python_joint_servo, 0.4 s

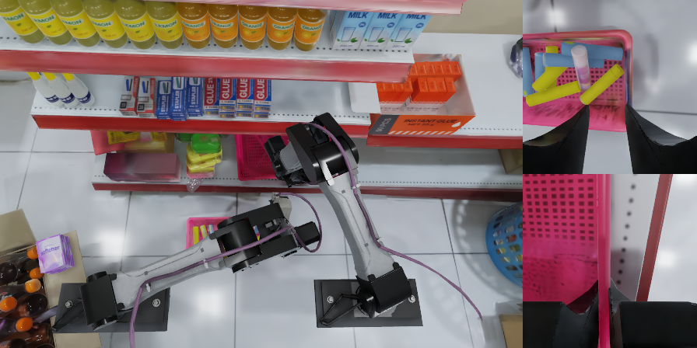R joints 24 165 85 -9 38 111, 391 -183 153, 26 -55 -79, -97 -10 -24, 5. L joints -69 173 96 -11 -32 -64, 199 -72 118, 51 16 -84, -2 -98 -19, 34. Camera 9 -3 1184, 35 -5 -94, -2 -100 4
right.servo_j([0.415, 2.885, 1.481, -0.149, 0.655, 1.944])
right.gripper.move(0.005)
left.servo_j([-1.206, 3.019, 1.677, -0.186, -0.566, -1.123])
left.gripper.move(0.034)

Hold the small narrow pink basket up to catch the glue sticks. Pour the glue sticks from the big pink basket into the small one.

right.servo_j([0.410, 2.889, 1.493, -0.129, 0.683, 1.978])
right.gripper.move(0.000)
left.servo_j([-1.227, 3.116, 1.809, -0.231, -0.632, -1.162])
left.gripper.move(0.033)
